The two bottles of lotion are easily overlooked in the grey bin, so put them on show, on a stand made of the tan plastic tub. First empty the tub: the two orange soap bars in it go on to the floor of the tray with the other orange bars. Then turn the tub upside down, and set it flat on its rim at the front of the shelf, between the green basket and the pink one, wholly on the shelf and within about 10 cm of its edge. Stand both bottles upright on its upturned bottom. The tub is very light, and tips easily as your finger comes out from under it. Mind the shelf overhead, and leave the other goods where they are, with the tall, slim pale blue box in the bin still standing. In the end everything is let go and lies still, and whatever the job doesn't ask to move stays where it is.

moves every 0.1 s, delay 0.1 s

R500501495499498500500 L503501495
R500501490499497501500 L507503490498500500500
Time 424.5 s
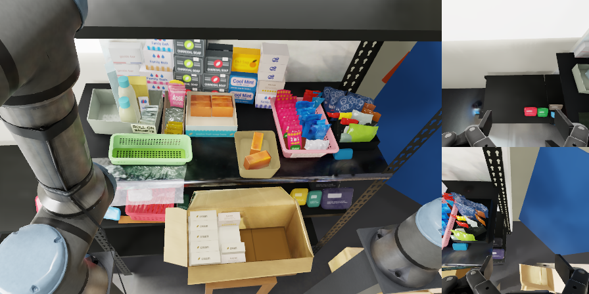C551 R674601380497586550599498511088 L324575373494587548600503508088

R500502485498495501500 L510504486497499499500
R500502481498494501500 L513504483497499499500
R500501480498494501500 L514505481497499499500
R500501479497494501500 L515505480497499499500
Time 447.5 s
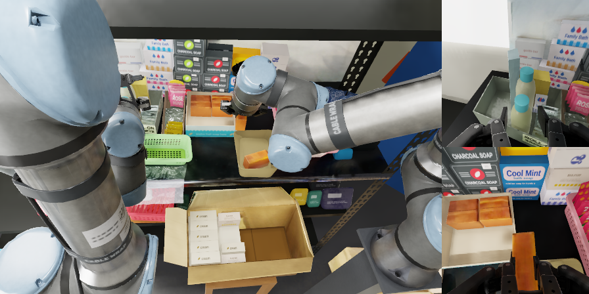C551 R522655408502587550600500495026 L437638400472550582594500533047

R485501513500496500490
R485501513500496500490
R485501513500496500490
R484501515500496500490
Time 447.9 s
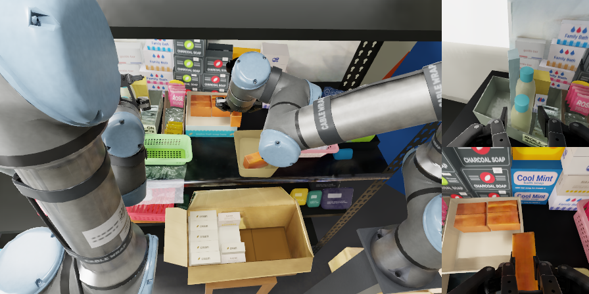C551 R518655412500587550600500499026 L437638400472550582594500533047

R482500516500495500490
R482500517500495500490
R481500517500495499490
R485501513500496499490
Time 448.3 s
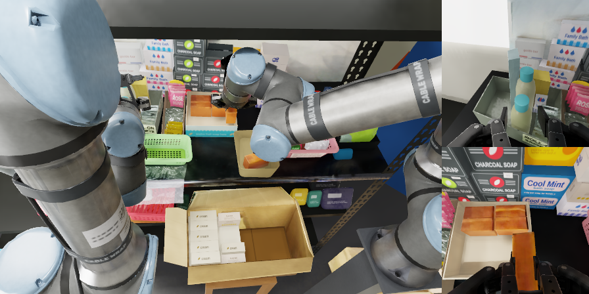C551 R514655415498587550600500503026 L437638400472550582594500533047

R487505511
R489509510
R492515507
R494519505
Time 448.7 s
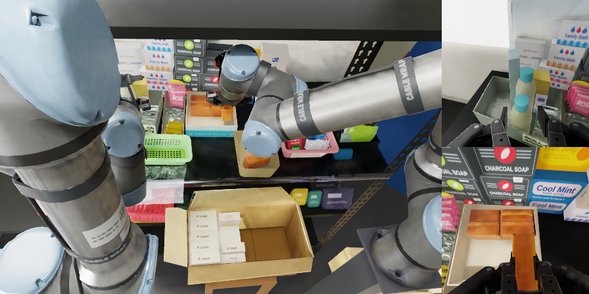C551 R511656418498587550600500505026 L437638400472550582594500533047

R496522503
R498524502
R499523501
R501524500
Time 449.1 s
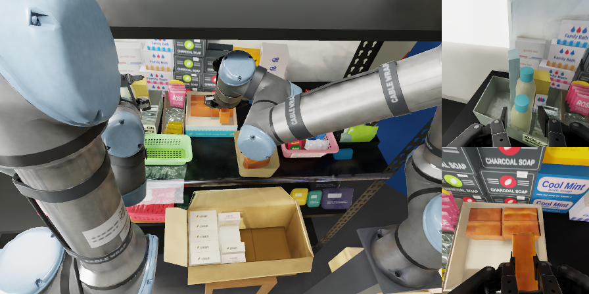C551 R510661419498587550600500505026 L437638400472550582594500533047

R501524500
R501525500
R501526500
R500524500
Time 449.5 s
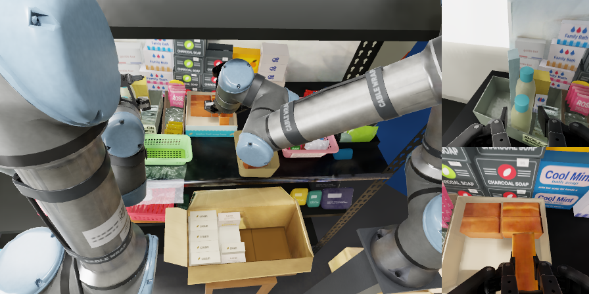C551 R510666419498587550600500505026 L437638400472550582594500533047

R500521500
R500518500
R501513500500500500515
R501509500500500500515
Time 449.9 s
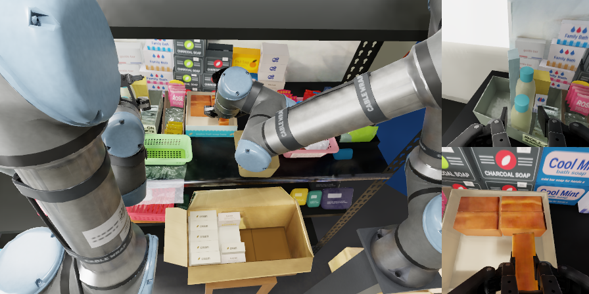C551 R510671419498587550600500505026 L437638400472550582594500533047

R501506500500500500515
R501504500500500500515
R501503500500500500513
hold
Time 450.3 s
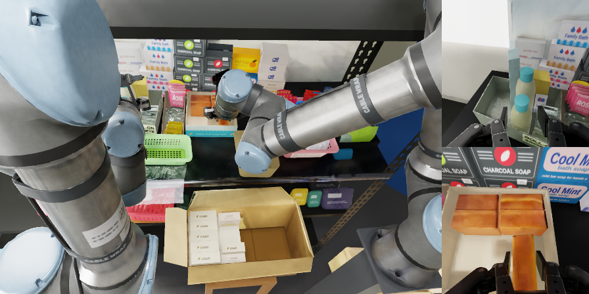C551 R510672419497587550600500505040 L437638400472550582594500533047

hold
hold
hold
hold
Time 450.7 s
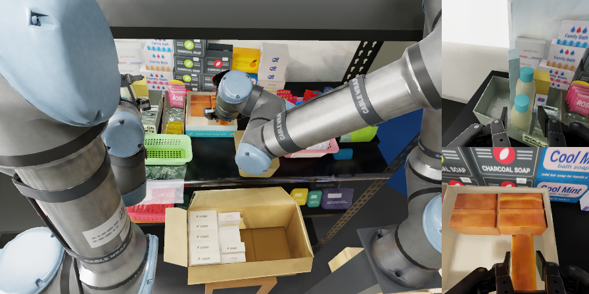C551 R511672419498587550600500505040 L437638400472550582594500533047

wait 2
R500489498
R500478497
R500464488
R499453479
R499461480
R499471484
